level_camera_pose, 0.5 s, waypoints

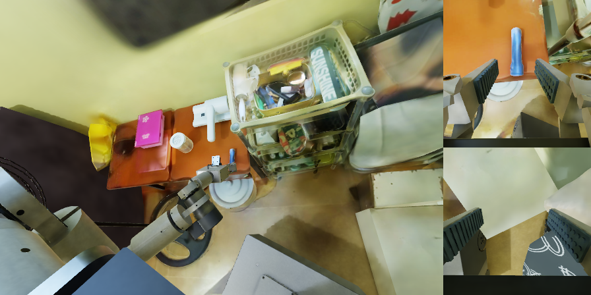R 423 824 -224, 13 97 18, 89 -3 -46, 76. L -260 755 240, 2 89 46, 100 0 -6, 46. Base. Head 34 74. Camera 636, -32 87 37, 94 35 0
R606706194513597518589497454076 L435689310502589546600500494046 B500500500 E500500

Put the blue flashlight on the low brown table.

L435683307502589545600500494053 E499500
